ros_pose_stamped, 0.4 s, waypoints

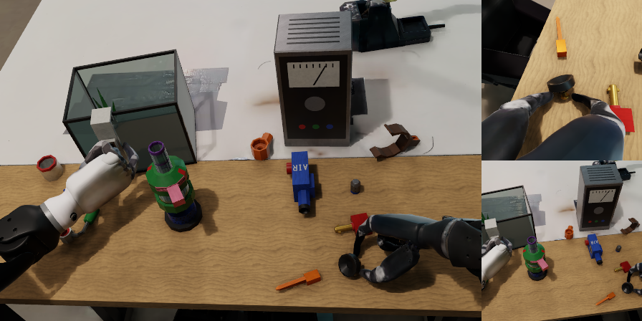R 382 -195 11, -27 64 -72, 92 38 -1, 23, tips -19 77 180, -21 127 189, -26 87 129, -44 91 126, -64 96 121. L 511 230 90, 95 28 -15, 28 -96 0, 30, tips 10 94 158, 9 155 163, 19 114 109, 37 109 105, 54 114 103. Camera 12 -189 710, 60 23 -76, 19 -97 -14
right_pose: {position: {x: 0.3821, y: -0.1951, z: 0.0107}, orientation: {x: -0.516, y: -0.770, z: -0.206, w: 0.313}}
right_gripper: {position: 0.0232}
right_thumb: {thumb_x: -0.0189, thumb_y: 0.0772, thumb_z: 0.1802}
right_index: {index_x: -0.0210, index_y: 0.1270, index_z: 0.1892}
right_middle: {middle_x: -0.0263, middle_y: 0.0871, middle_z: 0.1285}
right_ring: {ring_x: -0.0438, ring_y: 0.0908, ring_z: 0.1264}
right_little: {little_x: -0.0645, little_y: 0.0960, little_z: 0.1210}
left_pose: {position: {x: 0.5112, y: 0.2299, z: 0.0903}, orientation: {x: -0.749, y: -0.109, z: -0.647, w: 0.093}}
left_gripper: {position: 0.0304}
left_thumb: {thumb_x: 0.0101, thumb_y: 0.0940, thumb_z: 0.1580}
left_index: {index_x: 0.0093, index_y: 0.1552, index_z: 0.1629}
left_middle: {middle_x: 0.0194, middle_y: 0.1142, middle_z: 0.1093}
left_ring: {ring_x: 0.0365, ring_y: 0.1093, ring_z: 0.1054}
left_little: {little_x: 0.0540, little_y: 0.1136, little_z: 0.1030}

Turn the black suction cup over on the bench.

right_pose: {position: {x: 0.3896, y: -0.2101, z: 0.0364}, orientation: {x: -0.514, y: -0.772, z: -0.208, w: 0.311}}
right_gripper: {position: 0.0289}
right_thumb: {thumb_x: -0.0189, thumb_y: 0.0776, thumb_z: 0.1801}
left_pose: {position: {x: 0.5112, y: 0.2300, z: 0.0903}, orientation: {x: -0.749, y: -0.109, z: -0.646, w: 0.093}}
left_gripper: {position: 0.0000}
left_index: {index_x: 0.0093, index_y: 0.1549, index_z: 0.1629}
left_ring: {ring_x: 0.0365, ring_y: 0.1094, ring_z: 0.1052}
